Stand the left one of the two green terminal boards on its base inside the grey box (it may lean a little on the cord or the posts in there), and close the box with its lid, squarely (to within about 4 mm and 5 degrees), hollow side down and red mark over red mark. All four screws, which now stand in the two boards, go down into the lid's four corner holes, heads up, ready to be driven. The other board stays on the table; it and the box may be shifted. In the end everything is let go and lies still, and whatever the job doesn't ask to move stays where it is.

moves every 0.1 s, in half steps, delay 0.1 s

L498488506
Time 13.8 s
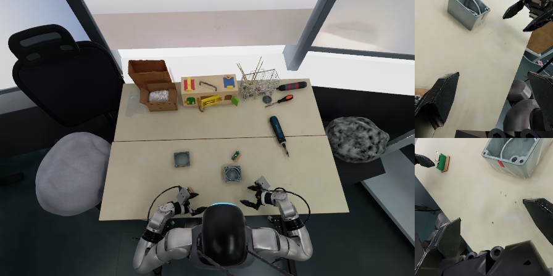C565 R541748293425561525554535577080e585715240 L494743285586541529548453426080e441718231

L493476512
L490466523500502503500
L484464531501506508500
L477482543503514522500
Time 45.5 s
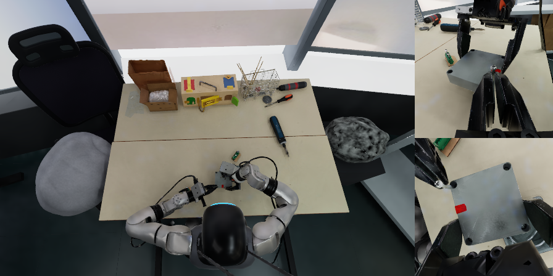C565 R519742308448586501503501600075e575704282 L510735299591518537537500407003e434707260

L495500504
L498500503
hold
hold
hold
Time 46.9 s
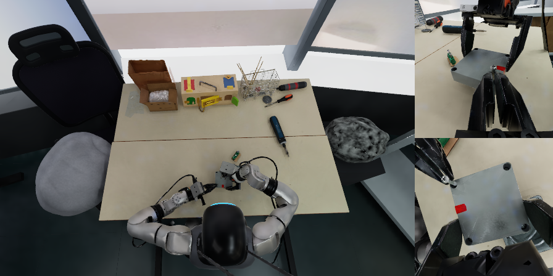C565 R520743308449586501504501600075e575704282 L510736301592515537537500407003e435709260

L499514494
L499514494
L498512496
L498508496
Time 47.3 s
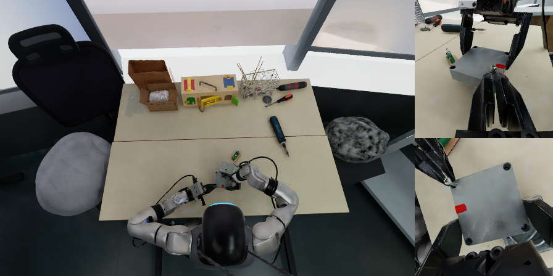C565 R520742308448586501503501600075e575704282 L510737300592516537537500407003e435709260

L498506496
L500504497
hold
hold
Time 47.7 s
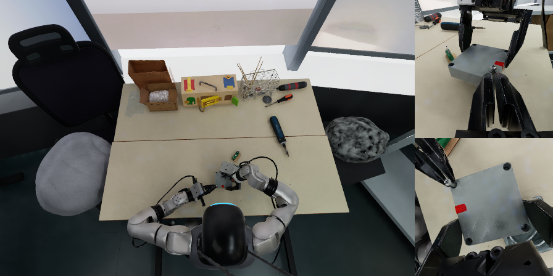C565 R520742308448586501503501600075e575704282 L510738300592516537537499407003e435709260

hold
hold
L500500500502500501514
L500500500502500501514
L500500500500500500510
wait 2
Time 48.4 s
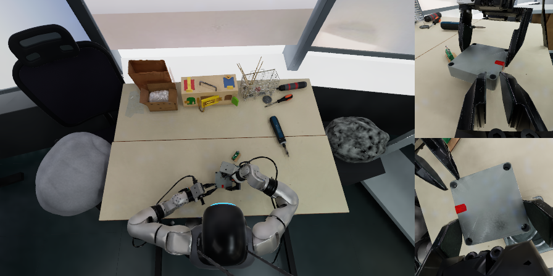C565 R519742308448586501503501600075e575704282 L510738300592517537537500407015e435709260

hold
hold
L488492496
L475486490499500502500
L452488490496504515500
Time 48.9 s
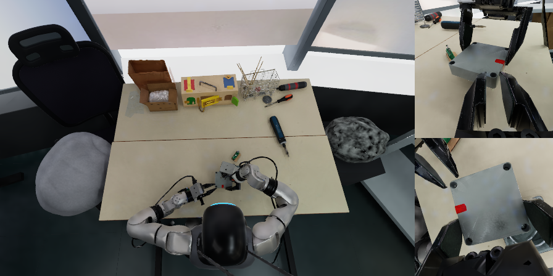C565 R519742308448586501503501600075e575704282 L507738299591519536537501407015e434706259

L435492495492506524500
L407502499485508539500
L389508500480510548500
L382524502485508536500
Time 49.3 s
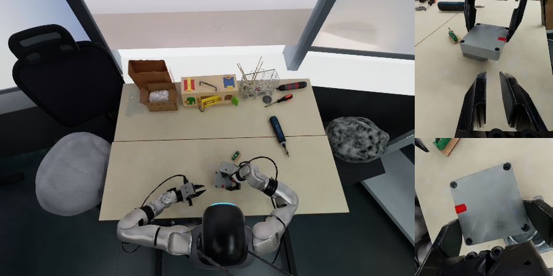C565 R519742308448586501503501600075e575704282 L494738298587538531533502405015e431695256

L385538505491504521500
L398540507497500508500
L410538506
L434528507
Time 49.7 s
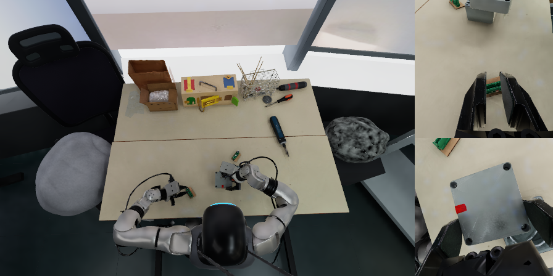C565 R519742308448586501503501600075e575704282 L476744297583551524529499404015e430690255

L449518506
L469508504
L482504504
L491500505
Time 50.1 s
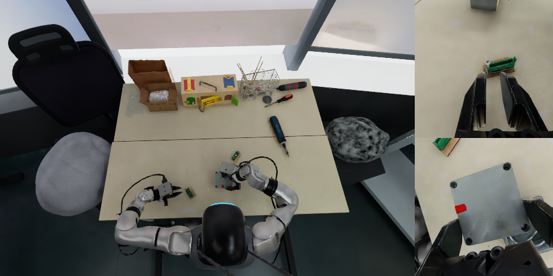C565 R519742308448586501503501600075e575704282 L469747297583551524529500404015e430693255

L494500505
L492500504
L492500504
L495500504
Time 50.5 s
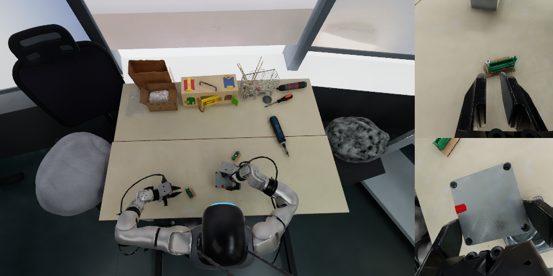C565 R519742308448586501503501600075e575704282 L469747298583551525529500404015e430693255

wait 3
L506506502
L514510505
L524516508
L528518509
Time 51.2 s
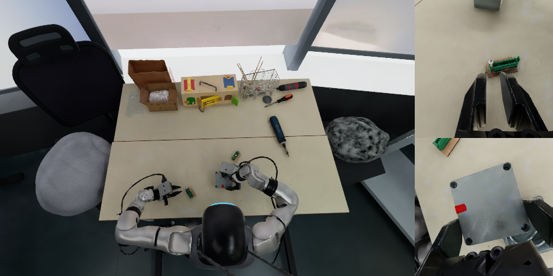C565 R519742308448586501503501600075e575704282 L469748299582550526531499405015e430694255

L531518509
L531518509
L528516509
L524514508
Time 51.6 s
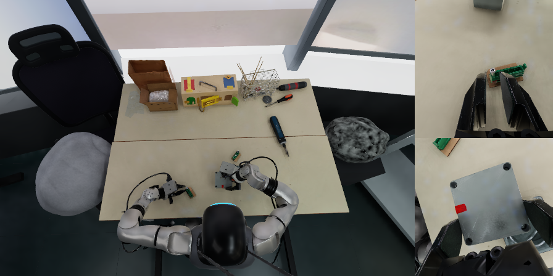C565 R519742308448586501503501600075e575704282 L474751300582550526531499405015e431697257

L515508504
L509504502
L504500501
L504500501
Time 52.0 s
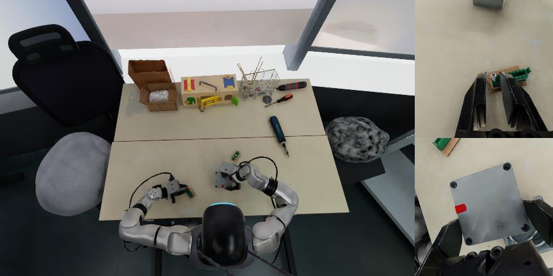C565 R519742308448586501503501600075e575704282 L476753301582551526531499405015e431699257

L504500501
L504500501
L504498501
hold
hold
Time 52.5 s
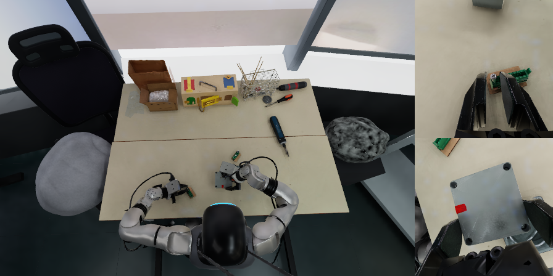C565 R519742308448586501503501600075e575704282 L477753301582551526530499405015e431699257

hold
hold
L499500502503500500491
L499500502503500500491
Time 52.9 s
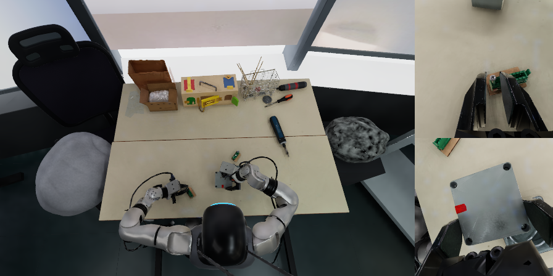C565 R519742308448586501503501600075e575704282 L477753301582551526530499405013e431699258

hold
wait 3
L498494499
L500488500
L501480498
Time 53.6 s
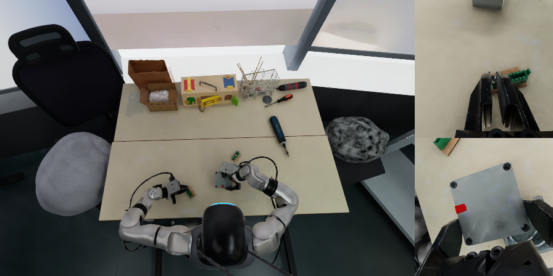C565 R519742308448586501503501600075e575704282 L477752301582551526530501405007e431699257

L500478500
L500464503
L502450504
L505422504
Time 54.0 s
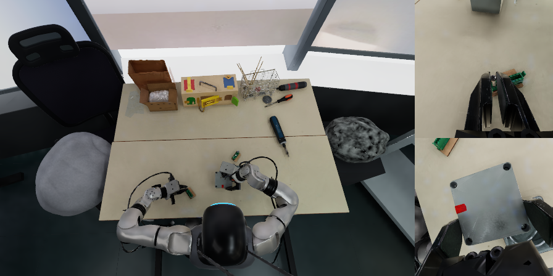C565 R519742308448586501503501600075e575704282 L476747301582552526530501405007e431693256

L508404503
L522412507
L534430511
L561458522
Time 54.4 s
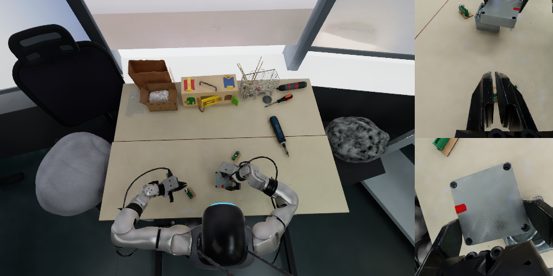C565 R519742308448586501503501600075e575704282 L477734302581551527530502405004e431685255

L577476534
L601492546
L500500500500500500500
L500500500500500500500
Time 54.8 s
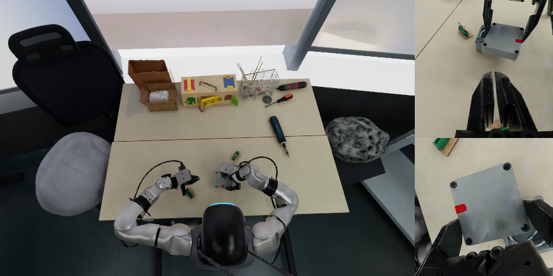C565 R519742308448586501503501600075e575704282 L491730307584549525529500404004e431688259

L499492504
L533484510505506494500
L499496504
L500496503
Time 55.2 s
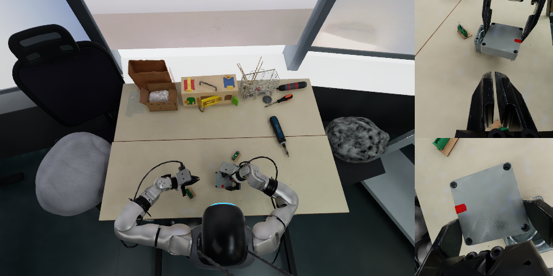C565 R519742308448586501503501600075e575704282 L491730307584548525529500404004e431689259

L500496503
L496498499501508508518
L491500493501516516518
L479506481501532531510
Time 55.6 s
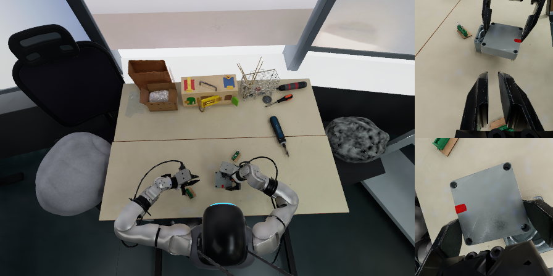C565 R519742308448586501503501600075e575704282 L490729306583551522525501403020e431688260

L466512471500546543500
L456518466500558556500
L449522461499562563500
L451532465507564566500
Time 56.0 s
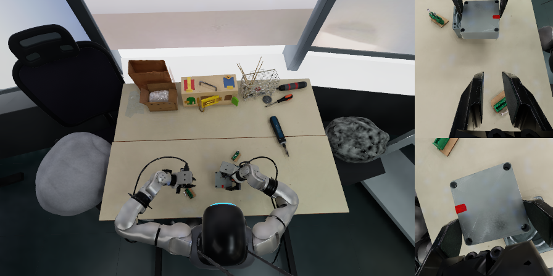C565 R519742308448586501503501600075e575704282 L486731301571570500495505400021e432687262

L455542470517564566500
L463552476527566564500
L468556483535568560500
L473556486536566555500
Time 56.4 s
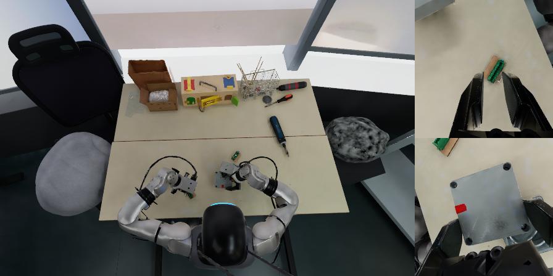C565 R519742308448586501503501600075e575704282 L479738296537592488455506411021e433688266

L476554489538566552500
L478546493533556546500
L481538495528548539500
L485526496519534527500
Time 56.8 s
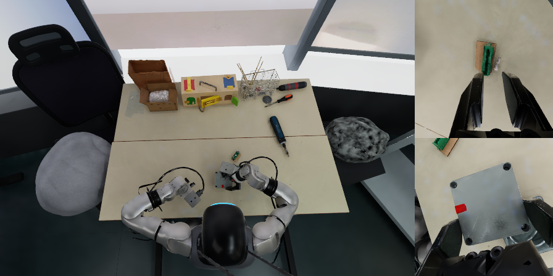C565 R519742308448586501503501600075e575704282 L475748294503600502421503438021e435692269

L490518497514524521500
L494510495507512511500
L498506496502506504500
L498504496
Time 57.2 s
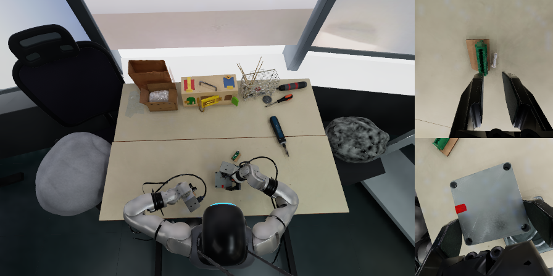C565 R519742308448586501503501600075e575704282 L474750294496600508416501446021e435693271

L498504496
L498504496
L498504496
hold
hold
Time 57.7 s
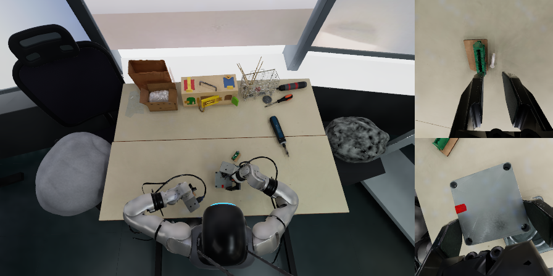C565 R519742308448586501503501600075e575704282 L473750294495600508416500446021e435693270

hold
hold
R515500504 L503500500494500498507
R528500509 L506502502488498493507
R561500517499502502490 L512502504475496483500
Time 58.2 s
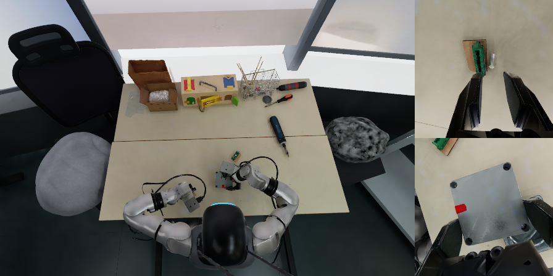C565 R521742308448586500503501600075e576704281 L473750293495600506415499447026e436693271

R583500524 L519500507467494477500
R607498532 L521498509465494473500
R616494537502502501490 L521498509465494473500
R620496537 L515500507472496478500
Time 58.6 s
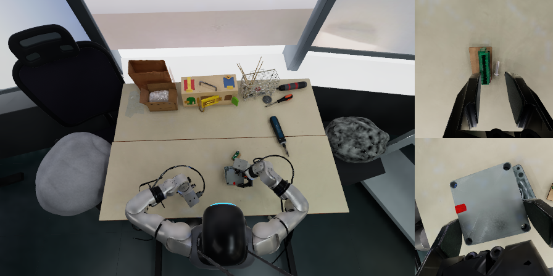C565 R536742312448585500505503600075e582701275 L475752294507599487417498444027e437694273

R619496536 L514502508478496483500
R604498530 L508512506489496489500e509500515
R594498525501504498490 L506524505495498494500e509502512
R571498517 L503526502
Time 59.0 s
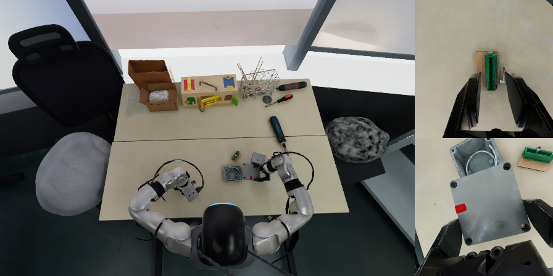C565 R554742318447585500505503600075e584699273 L477754295515596476418499443027e439696275

R549498512 L502524501
R526500505 L500512503
R515498504e502488501 L502504504
R507498501e503488500 L502498504
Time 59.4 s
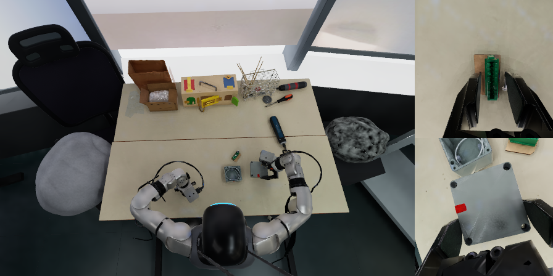C565 R562742320448585501506502600075e584699274 L477758294516595475418499443027e439697276

R504500498 L502498504
R504502498 L503496502
R506500499 L502496504
R506498499 L503496502
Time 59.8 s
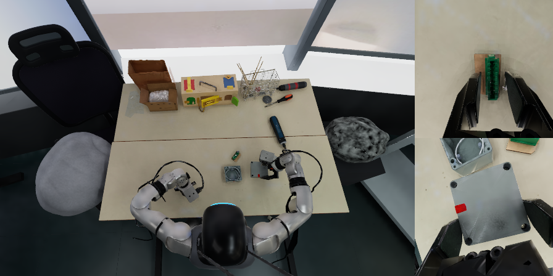C565 R562742320448585501506502600075e584697274 L477758295516595475418499443027e440697276

L502498504
L502498504
L502498504
hold
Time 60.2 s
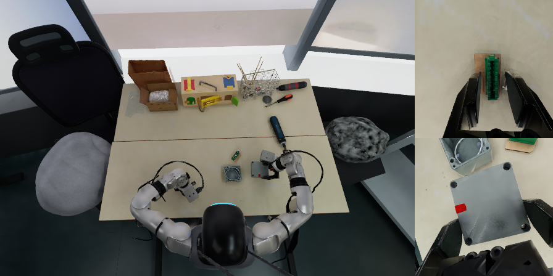C565 R562742320448585501506503600075e584697274 L477758295516595475418499443027e440697276

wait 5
L500500500500500500494
L498500499500500500494
L498500499500500500488
L500500500500500500488
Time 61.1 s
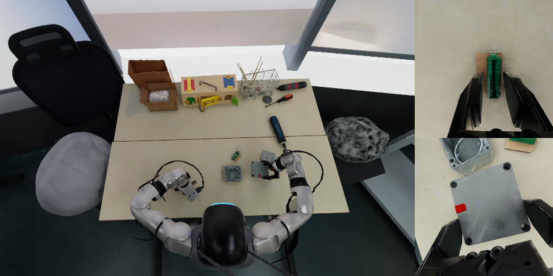C565 R563742320448585501506503600075e584697274 L477758295516595475418499443021e440697276

L500500500500500500490
L498500499500500500492
L500500500500500500495
L500500500500500500495
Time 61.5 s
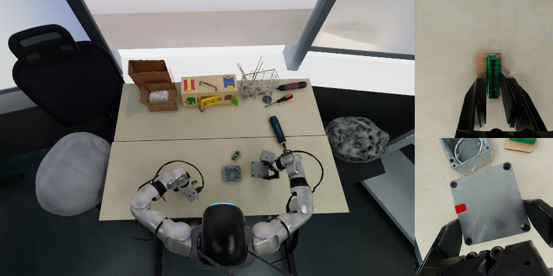C565 R563742320448585501506503600075e584697274 L477757295516596475418499443015e440697276

L500500500500500500504
hold
L501484498
L501468498
L506444499498498499500
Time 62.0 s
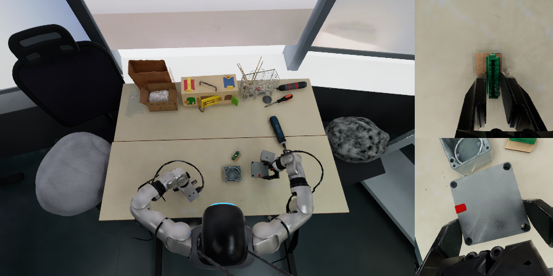C565 R563742320448585501506503600075e584697274 L477756295516596476418500443015e439696276

L510428500497496498500
L528438506497486498500
L545456510496476499500
L577478524496458499500
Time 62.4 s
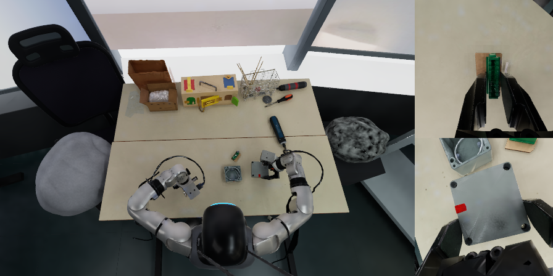C565 R563742320448585501506503600075e584697274 L480745297518596478420500439015e440692277

L599490536497444500500
L614498545497430500500e574506568
L616500552499422502500e593506567
L612504554496420505500
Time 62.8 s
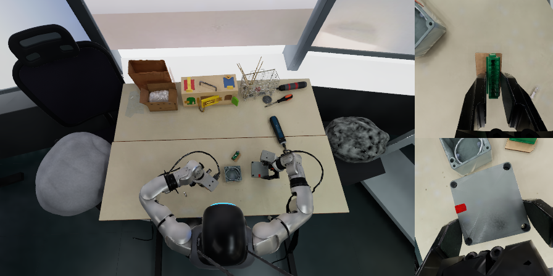C565 R563742320448585501506503600075e584697274 L500743303526595484442502418015e451694287

L610506557496418505500
L600500557499424504500
L587498555500432503500
L561498545500446503500
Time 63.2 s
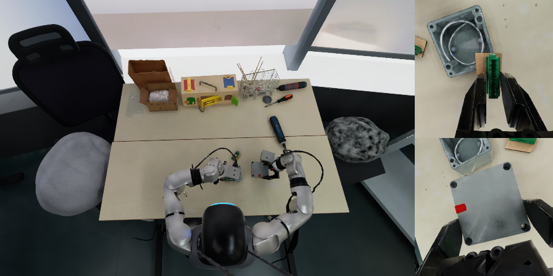C565 R563742320448585501506503600075e584697274 L522744311529595494481499402015e471696295

L546498538500458503500
L522506527502474501500
L508514516502486501500
L500510510
